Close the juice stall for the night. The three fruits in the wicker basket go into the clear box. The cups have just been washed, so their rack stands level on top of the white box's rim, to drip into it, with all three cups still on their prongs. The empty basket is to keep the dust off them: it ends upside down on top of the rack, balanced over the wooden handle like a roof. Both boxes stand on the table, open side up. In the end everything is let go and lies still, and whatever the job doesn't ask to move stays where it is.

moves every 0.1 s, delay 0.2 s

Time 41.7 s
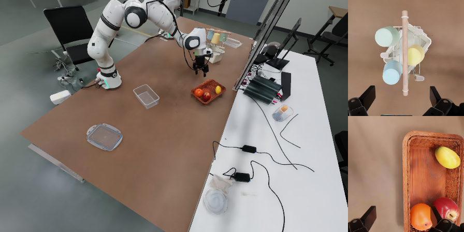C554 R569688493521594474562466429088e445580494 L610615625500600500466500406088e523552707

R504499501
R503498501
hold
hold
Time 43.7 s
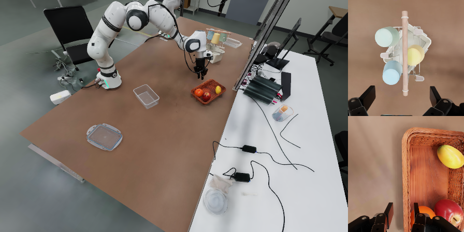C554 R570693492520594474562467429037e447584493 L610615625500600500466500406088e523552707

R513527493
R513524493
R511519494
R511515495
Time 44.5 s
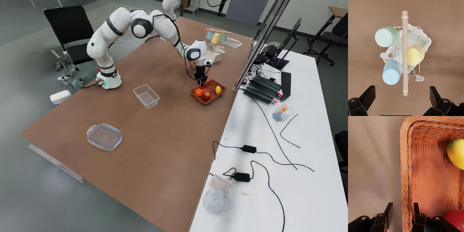C554 R573707489520595474562468428037e452593492 L610615625500600500466500406088e523552707

R508509496
R508509495
R507507496
R507504496
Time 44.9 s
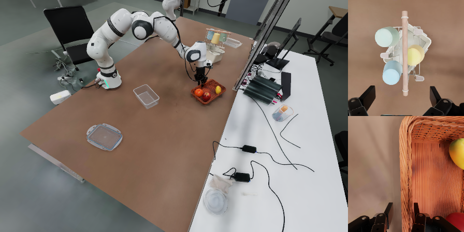C554 R574709488520595474562468428037e453595491 L610615625500600500466500406088e523552707

R506502497
R506500497
R505500498
R505500498
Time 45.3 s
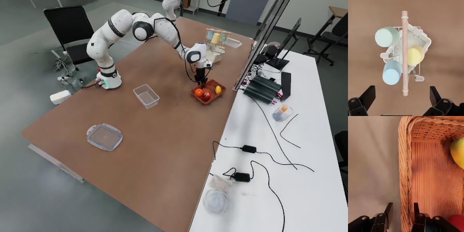C554 R574711488520595474562468428037e454596491 L610615625500600500466500406088e523552707

R504500498499499498463
R502501499499499499463
R501500500499499500463
R500500501499499500479
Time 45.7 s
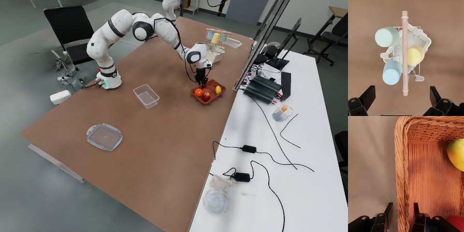C554 R575710487522594474561466428029e454597491 L610615625500600500466500406088e523552707

R499499502500499500494
R499500501500500500494
R499500501500500500494
hold
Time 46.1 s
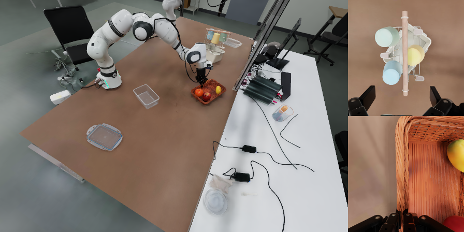C554 R576710487522594473562465429006e454597492 L610615625500600500466500406088e523552707

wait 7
R495500503
R492500507501501500494
R482499515501503500494
R473498524501505501494
R463497531501506501494
R456497535500507501494
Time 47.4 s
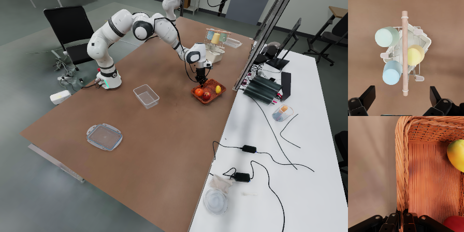C554 R576711488523594473562465430006e454597493 L610615625500600500466500406088e523552707

R453497534500508501494
R452497532500508501494
R452497530500508501494
R453497528500508501494
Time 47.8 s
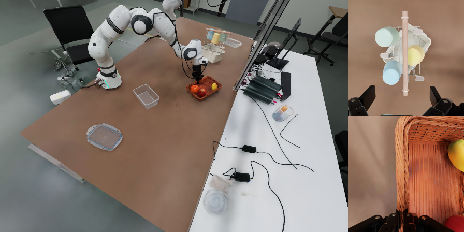C554 R567711500522594473558465426006e450591498 L610615625500600500466500406088e523552707

R453497528500508501494
R454498528500508501494
R454498528500508501494
R454498528500509500494
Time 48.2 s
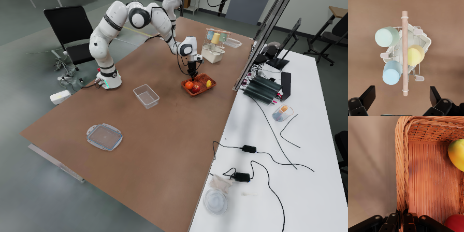C554 R556711510520594472553466423006e446585503 L610615625500600500466500406088e523552707

R453498528500509500494
R453498528500509501494
R454497528500509501494
R455497527499509501494
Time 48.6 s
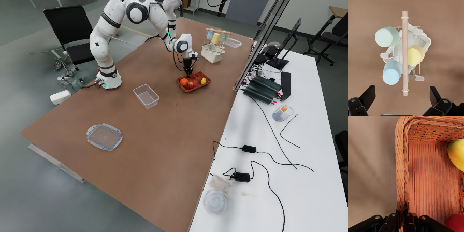C554 R546711520518594471549466420006e441580508 L610615625500600500466500406088e523552707

R462498520499507501494
R468498514499506501494
R478497505499505501494
R484497499499504501494
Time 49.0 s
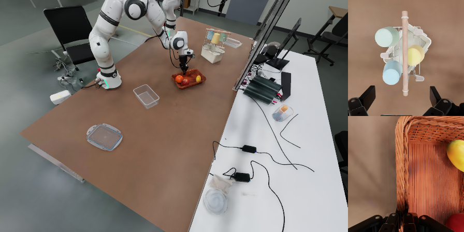C554 R537711529516594470544466417006e438577512 L610615625500600500466500406088e523552707

R488497496499504501494
R489498495499503501494
R489498495499503501494
R489498495499503501494
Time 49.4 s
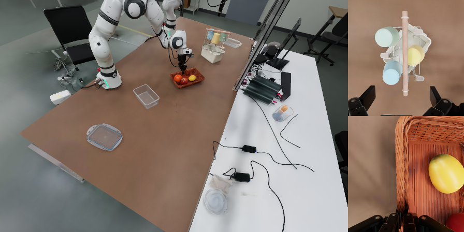C554 R534710531516594470544466417006e436576512 L610615625500600500466500406088e523552707

R490498496499503501530
R493497497500502500530
R496497499500501500530
R500497501500499500518
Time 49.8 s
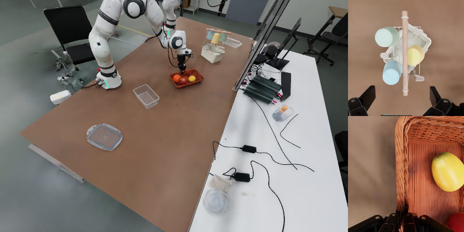C554 R532711529514594469541466416011e436576512 L610615625500600500466500406088e523552707

R503497503500499499506
R504498502
R504500501
R503500501
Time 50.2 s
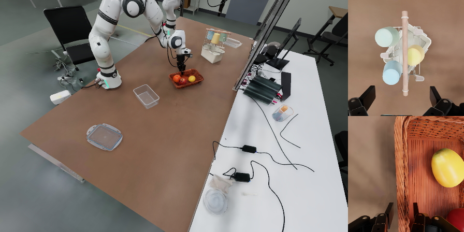C554 R531710529514594469541466415035e435575512 L610615625500600500466500406088e523552707

R503501501
R503501501
R503501501
R503501501
R502495503
R501489505
R498474510
R494460513
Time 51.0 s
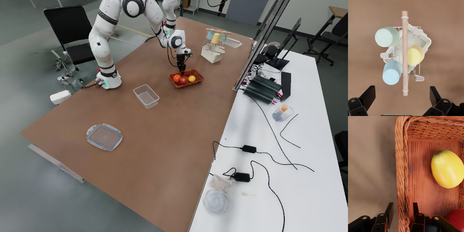C554 R531710529515594469541465416035e435575512 L610615625500600500466500406088e523552707

R490448516500500501540
R488443517500500501540
R488453514500500502540
R488465512501500502540
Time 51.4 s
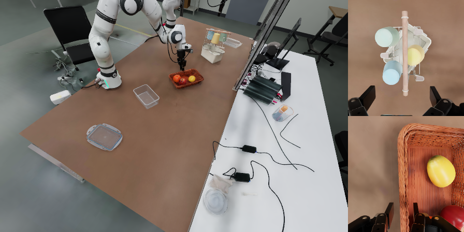C554 R531699533516594469541465416042e431571511 L610615625500600500466500406088e523552707

R489484507501500503527
R490497505501500503515
R491504503501500504500
R491505503502500504500
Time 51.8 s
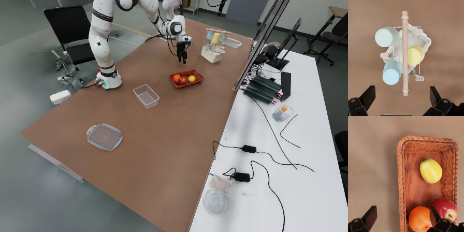C554 R531687536518593468540463416087e426566509 L610615625500600500466500406088e523552707

R492505503502500503500
R492505503502500503500
R493504503502500503500
R495503503
R498501501
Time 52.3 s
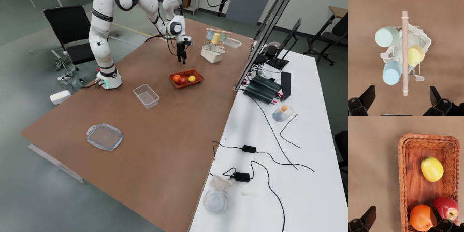C554 R530687536517593468540464416088e426566509 L610615625500600500466500406088e523552707

hold
R501499498
hold
hold
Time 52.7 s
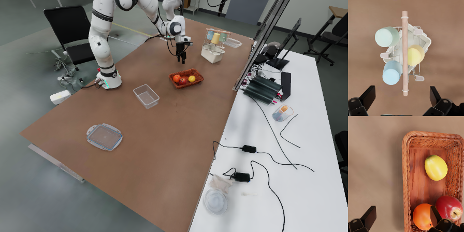C554 R528688537515594469541466415088e426566509 L610615625500600500466500406088e523552707

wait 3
R501500500e501501500
R503500498500498501500e502502499
R507500496500496503500e505503499
R511501493501493505500e508505497
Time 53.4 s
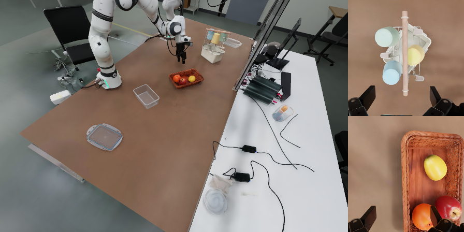C554 R528688537515594469541466416088e426566509 L610615625500600500466500406088e523552707

R517502490502491506500e512508496
R523503487503490508500e517511495
R527506485503488508500e521515494
R531508483504486509500e525518493
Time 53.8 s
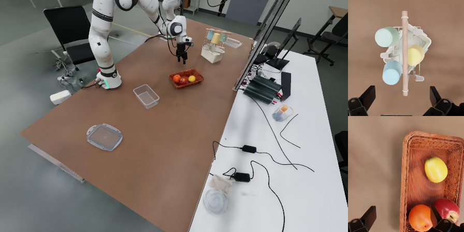C554 R529688535512595472549469419088e427566509 L610615625500600500466500406088e523552707

R533510483504485509500e527521492
R533511483505483510500e528522491
R534511484506482509500e528523490
R534510485508482509500e528524488
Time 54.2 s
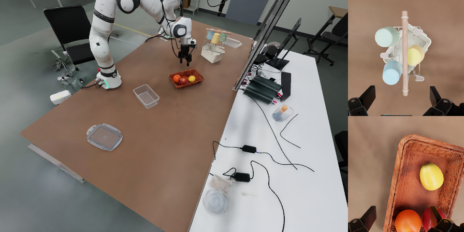C554 R536688529508597477564477426088e431568506 L610615625500600500466500406088e523552707

R533510484509482508500e527524487
R533509484509482507500e526524486
R532509484509482505500e525523485
R530509486509483504500e523523485
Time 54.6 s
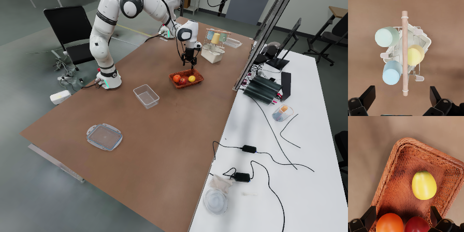C554 R544689522503599485578488439088e436573503 L610615625500600500466500406088e523552707

R527508487508485504500e521522485
R524508489508486503500e519521486
R521507491507489502500e517519488
R518506493506491501500e515517490
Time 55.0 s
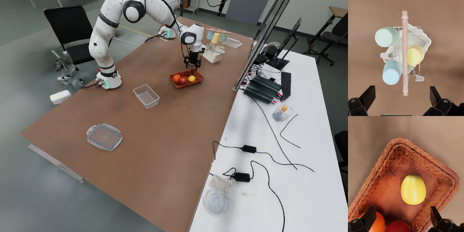C554 R551690517501600493588496454088e441577500 L610615625500600500466500406088e523552707

R514506496504494501500e512514492
R510505500503497501500e510512494
R507505502
R506505503
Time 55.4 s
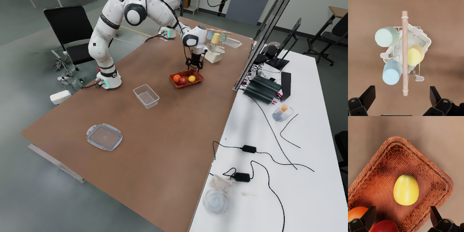C554 R554691514501600498593498462088e443579498 L610615625500600500466500406088e523552707

R506505502
R506504501
R506504499
R505504499
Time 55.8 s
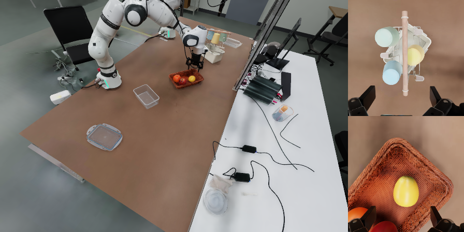C554 R554691515501600499593499463088e443579497 L610615625500600500466500406088e523552707

R503502499
hold
R499499501
R498498501
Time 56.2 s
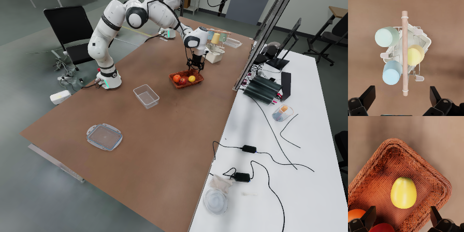C554 R556692514500600500593500462088e445582496 L610615625500600500466500406088e523552707

R498498500
R498499499
R498499499
R498499499
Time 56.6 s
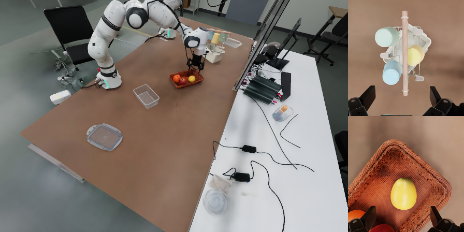C554 R556692515500600500593500463088e445582496 L610615625500600500466500406088e523552707

R498499499
R498499499
R498501499
R497504500
R496512500
R496519501
R497525501
R500529501
R502530501
R503530500
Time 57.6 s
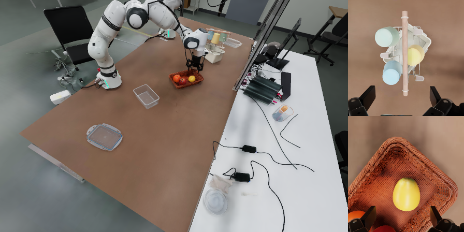C554 R555696515499600500593501463088e446583496 L610615625500600500466500406088e523552707

R504529500
R504528500
R504528500
R504527500
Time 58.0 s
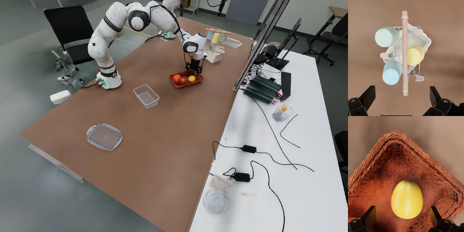C554 R554703515498600500593502463088e448586497 L610615625500600500466500406088e523552707

R505527500
R505526500
R505522500
R506518500
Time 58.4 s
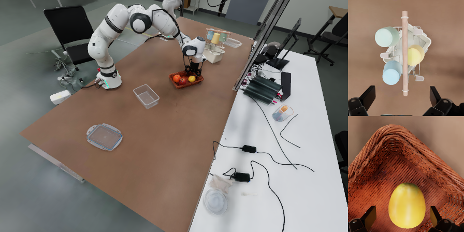C554 R554710515498600500593502463088e449589497 L610615625500600500466500406088e523552707

R506512500
R507507500
R507505500
R507504500
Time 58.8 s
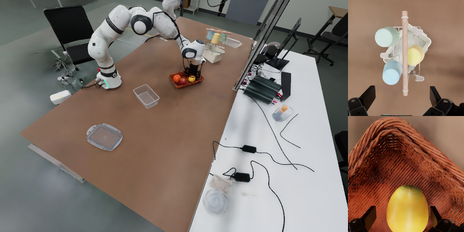C554 R553714515498600500593502463088e450590497 L610615625500600500466500406088e523552707

R507504500
R507504500
R506504500499500499460
R504504500499500499460
R503503499499500499460
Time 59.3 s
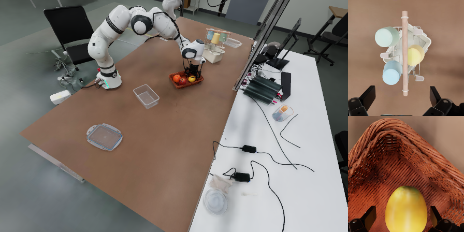C554 R554715515499600500593501463088e451591497 L610615625500600500466500406088e523552707

R502502499499500500460
R500502498499500500460
R500502498499500500460
R499502498499501500460
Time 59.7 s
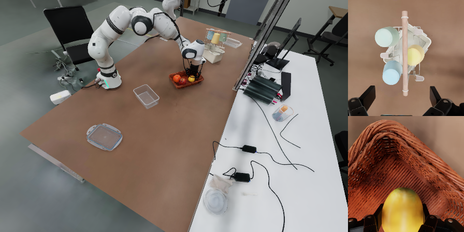C554 R555715515500600500593500463062e451592498 L610615625500600500466500406088e523552707

R499502498
R499502498
R499502498
R499502498
R499495498
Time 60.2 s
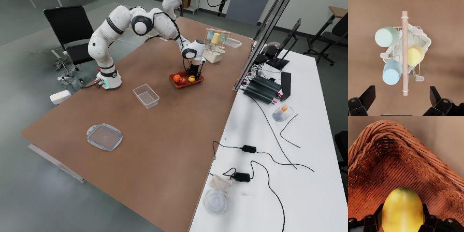C554 R555715515500600500593500463062e451592498 L610615625500600500466500406088e523552707

R499488498
R499470498
R499452499
R498435501
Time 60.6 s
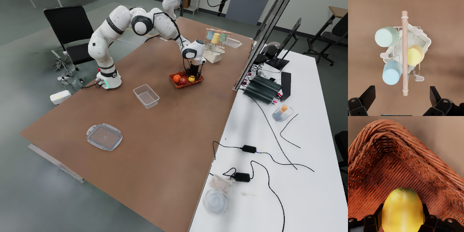C554 R556715515500600500593500462062e451591498 L610615625500600500466500406088e523552707

R495423501
R493432501
R491445501
R491466501
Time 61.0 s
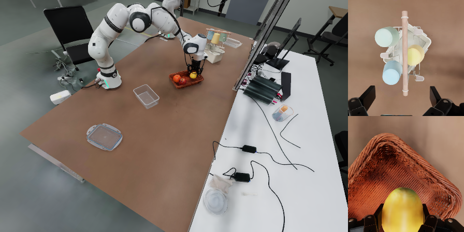C554 R558702515501600500592499462062e448587497 L610615625500600500466500406088e523552707

R490481501
R490490501
R491491501
R491491501
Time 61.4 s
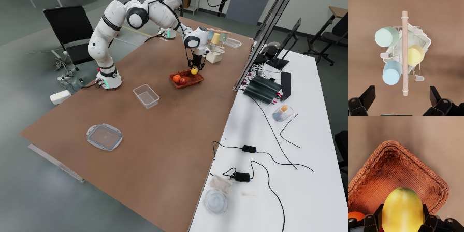C554 R558693515501600500592498462062e446582497 L610615625500600500466500406088e523552707

R491491501
R492490501
R493491501
R494493501
R496496501
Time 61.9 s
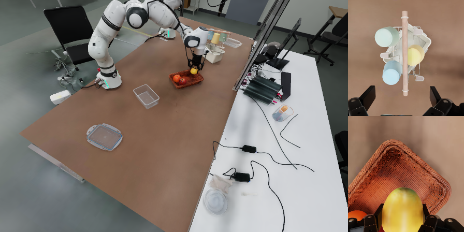C554 R556692515500600499593499462062e445582497 L610615625500600500466500406088e523552707

R498499501
hold
R501502501
R501502501
